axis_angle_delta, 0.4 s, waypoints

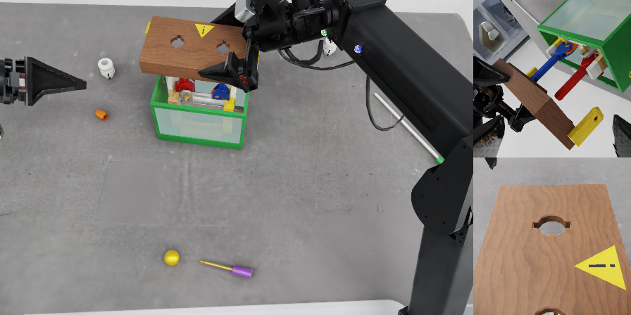R 438 0 235, 14 86 -50, 99 -17 -1, 96. L 369 204 235, 22 -87 -43, 56 48 -68, 70. Camera 1 4 704, 46 -7 -89, -4 -100 5

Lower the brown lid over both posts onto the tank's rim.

right position: 0.5 -0.1 -1.9; rotation: 0.04 0.12 -0.99 2.4; gripper: 5.5
left position: 0.0 0.0 0.0; rotation: 0.34 -0.80 -0.51 0.1; gripper: 7.0
